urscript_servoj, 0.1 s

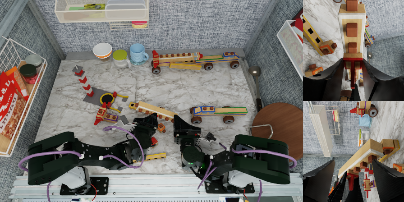R joints 71 88 9 74 73 91, 233 -94 141, 100 -4 -1, -1 -5 -100, 69. L joints -70 89 28 46 -64 -78, 255 14 147, 99 -9 -10, 5 -42 90, 31. Camera -117 3 859, 54 1 -84, -1 -100 -2
servoj([1.2476, 1.5282, 0.1592, 1.2965, 1.2774, 1.5901]) # right
rq_move(46) # right
servoj([-1.2287, 1.5458, 0.4901, 0.8101, -1.1139, -1.3565]) # left
rq_move(161) # left

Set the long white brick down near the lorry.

servoj([1.2216, 1.5718, 0.2024, 1.3592, 1.2197, 1.5846]) # right
rq_move(44) # right
servoj([-1.2534, 1.6056, 0.4820, 1.0318, -1.2134, -1.4867]) # left
rq_move(255) # left
